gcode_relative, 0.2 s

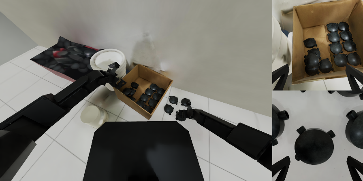R 373 -403 87, 14 -7 -99, -14 -99 5, 99. L 568 141 372, 50 -50 -70, -72 -70 -1, 99. Base. Camera 220 25 798, 51 1 -86, -1 -100 -1

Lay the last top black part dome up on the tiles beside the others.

T1 G91 G1 X8.8 Y-8.1 Z46.9 A-0.1 B-5.7 C-2.8 S99.7
T2 G91 G1 X0.0 Y0.0 Z0.0 A0.0 B0.0 C0.0 S100.0
